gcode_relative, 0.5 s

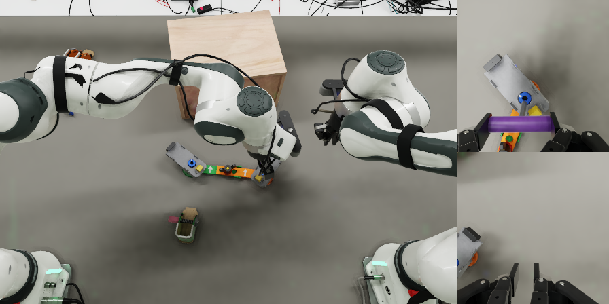R 340 -325 175, 0 0 -100, -1 -100 0, 22. L 294 -132 128, 1 -17 -99, -97 -23 2, 73. Camera -60 -3 1028, 40 -3 -92, -3 -100 2

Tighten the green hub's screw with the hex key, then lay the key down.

T2 G91 G1 X0.3 Y0.0 Z0.2 A3.9 B8.3 C57.6 S32.7
